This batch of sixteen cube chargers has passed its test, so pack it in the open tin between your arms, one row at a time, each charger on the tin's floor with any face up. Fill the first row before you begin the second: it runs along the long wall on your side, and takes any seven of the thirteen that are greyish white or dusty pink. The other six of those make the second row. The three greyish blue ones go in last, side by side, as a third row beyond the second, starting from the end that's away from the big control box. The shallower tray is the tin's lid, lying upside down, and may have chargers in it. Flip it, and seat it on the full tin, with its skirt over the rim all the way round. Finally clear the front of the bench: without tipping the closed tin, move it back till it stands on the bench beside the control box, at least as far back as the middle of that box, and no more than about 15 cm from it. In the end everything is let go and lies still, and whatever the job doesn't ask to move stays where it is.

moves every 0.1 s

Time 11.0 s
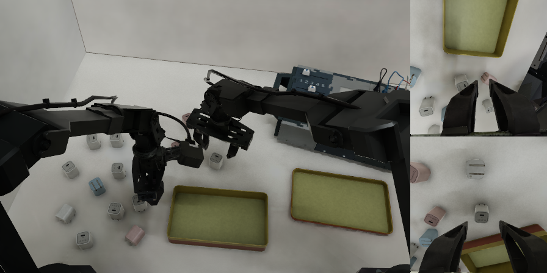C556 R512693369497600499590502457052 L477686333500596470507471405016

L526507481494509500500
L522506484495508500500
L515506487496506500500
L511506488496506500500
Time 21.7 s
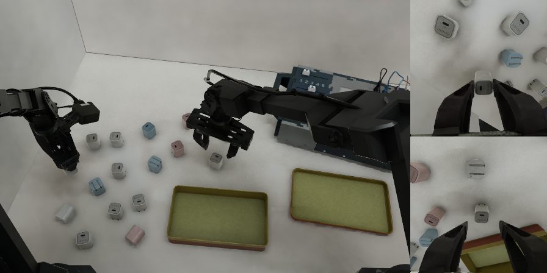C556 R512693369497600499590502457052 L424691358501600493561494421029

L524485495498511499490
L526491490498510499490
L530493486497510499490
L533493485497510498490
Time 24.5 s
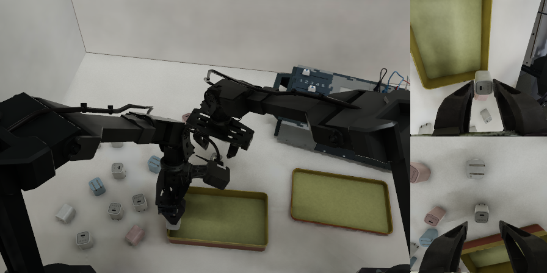C556 R512693369497600499590502457052 L487689325496593463491462408029

L510499499499504499490
L507499501
L505499502
L505499503
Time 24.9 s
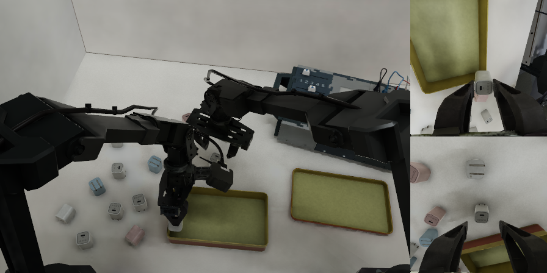C556 R512693369497600499590502457052 L488689325495592462489462408029

L505499503
L504499502
L503499501
L502500501
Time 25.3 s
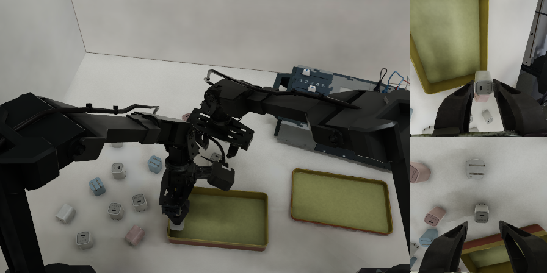C556 R512693369497600499590502457052 L489689325495592462488462408029

hold
hold
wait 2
L499504500500498500490
L498508500499497500490
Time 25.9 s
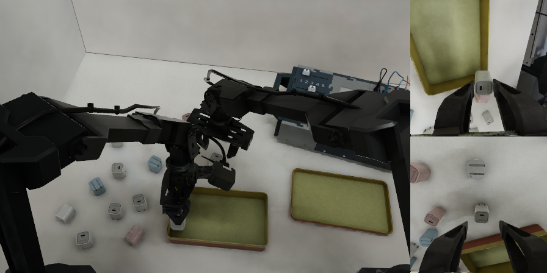C556 R512693369497600499590502457052 L490689325496592462489462408029

L498516500
L497522500
L496524500
L494524500
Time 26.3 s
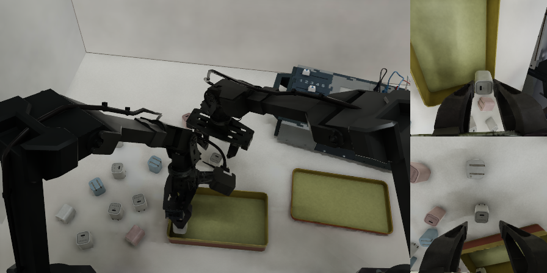C556 R512693369497600499590502457052 L490696326496592462489462408029

L490517500
L486510500
L488505498
L492503497
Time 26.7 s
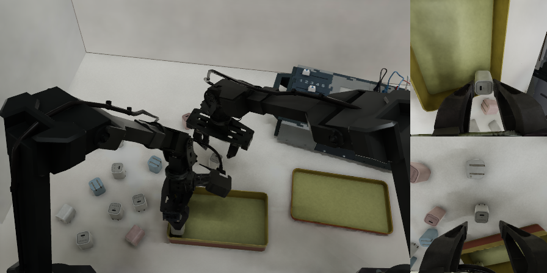C556 R512693369497600499590502457052 L489699326497593462489462408029

L493503496
L494503496
L494503496
L494503496
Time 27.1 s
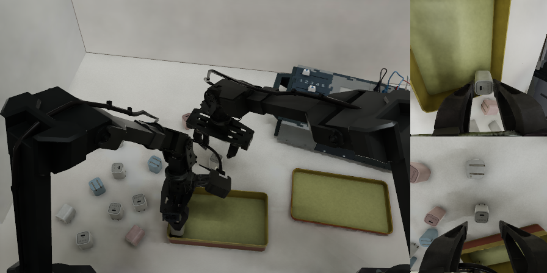C556 R512693369497600499590502457052 L488700326497593462489462408029

L495503497
L495502496
L495502496499499501514
L496501496499499501512
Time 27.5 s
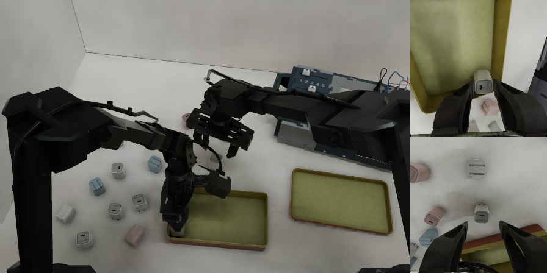C556 R512693369497600499590502457052 L488700326497592462489462408036

L497497494500499501509
L500492493
L501492489500500500507
L502493485501501499507
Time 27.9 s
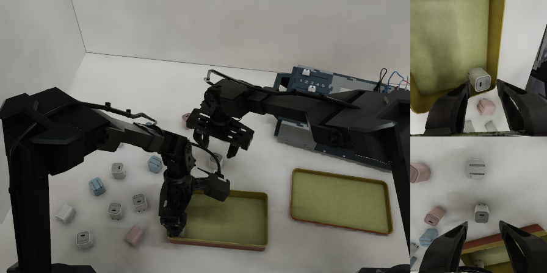C556 R512693369497600499590502457052 L488700323496592461490461408044

L500496485501500500510
L499497487501500500507
L498497494
L498497499
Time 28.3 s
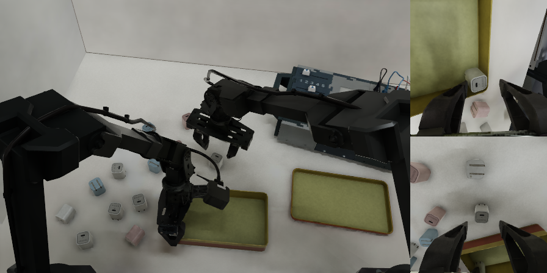C556 R512693369497600499590502457052 L487699320496592461490461408052

L498497501501500499509
L498497502501500499508
L499480502500500500505
L500464504
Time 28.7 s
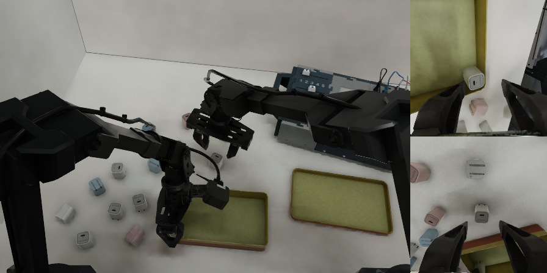C556 R512693369497600499590502457052 L487696319495592460489460409061

L491471504505496500500
L482485505509494499500
L469496502510493500491
L461499501509492500491
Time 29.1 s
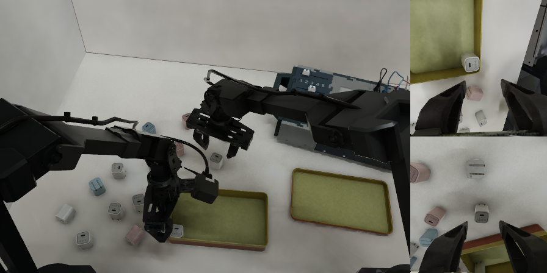C556 R512693369497600499590502457052 L480691320497595468494468405056

L470500501507494500495
L469500500507495501500
L464500498508495501500
L470499499506495500500
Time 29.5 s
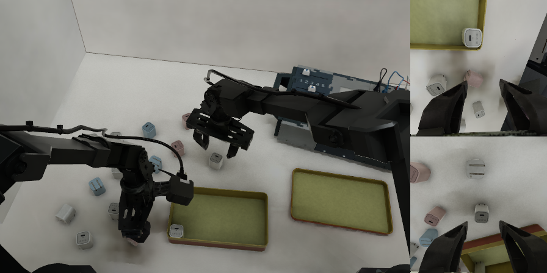C556 R512693369497600499590502457052 L469691319499597476500476403053

L468500500507495500500
L464500498507495501500
L470500499506495501500
L468502498506495501500
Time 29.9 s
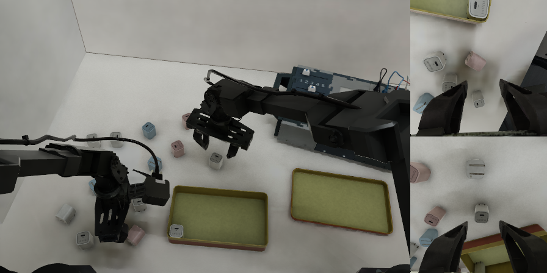C556 R512693369497600499590502457052 L458691319500599484506484401053

L465504498507495501500
L470503498506495500500
L473504498505495500500
L475505497505496501500
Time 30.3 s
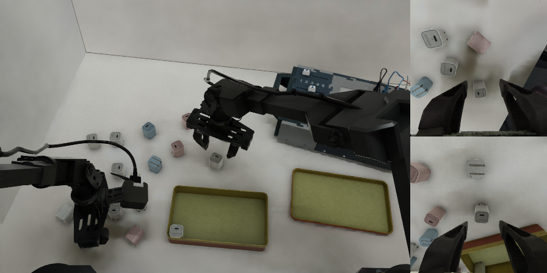C556 R512693369497600499590502457052 L448692319500600491510491401053

L476505497504495501500
L479504497503496501500
L486503497502497500500
L488503498503497500500
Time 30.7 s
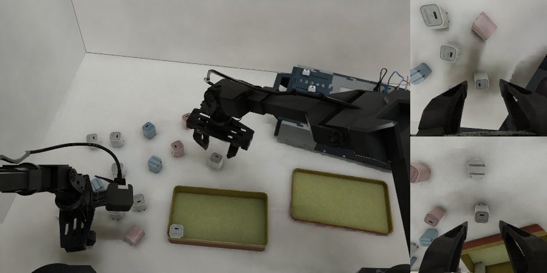C556 R512693369497600499590502457052 L442693318500600496514496401053

L490503498503498501500
L490503498503497501500
L490503497502497500500
L490503497502497500500
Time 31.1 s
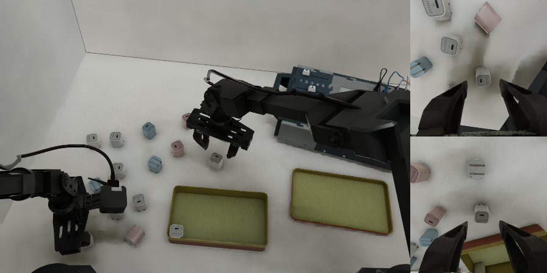C556 R512693369497600499590502457052 L439694318500600499516499401053

L490503497502496500500
L493502497
L496502497
L498501497
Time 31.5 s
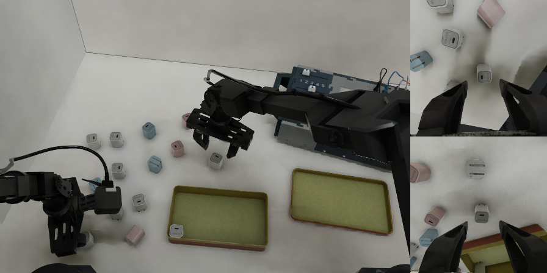C556 R512693369497600499590502457052 L437694318500600501518501402053

L499501498
L499501497
L499501497
L499501498
hold
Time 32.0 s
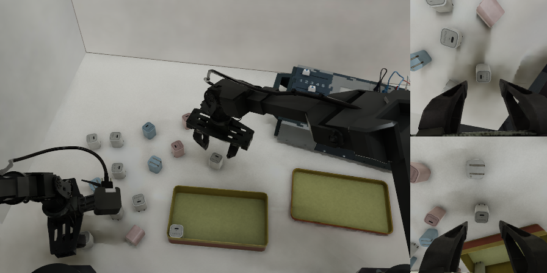C556 R512693369497600499590502457052 L437694318500600501518501402053

hold
hold
L500506499
L499511499
L499517498500500500495
